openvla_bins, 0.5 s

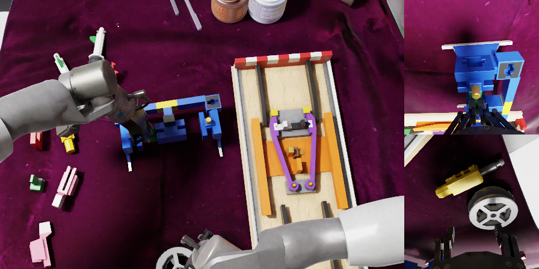R -16 230 1016, -22 18 96, -52 81 -27, 63. L -110 -9 1076, 26 27 93, -17 -93 32, 6. Camera 1113, 0 -32 -95

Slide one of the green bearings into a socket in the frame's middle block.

128 128 128 128 128 128 224 138 126 128 128 127 128 0
